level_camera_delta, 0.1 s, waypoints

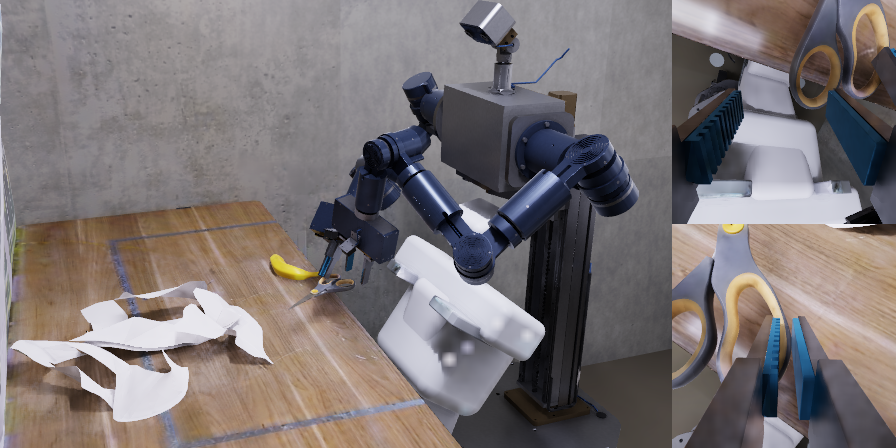R -25 741 1703, -39 77 -50, -78 0 62, 7. L 46 712 1636, -11 96 26, -64 -27 72, 47. Camera 825, 0 34 94, 100 0 0

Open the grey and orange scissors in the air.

R500500500500500500493 L498502496499499500499
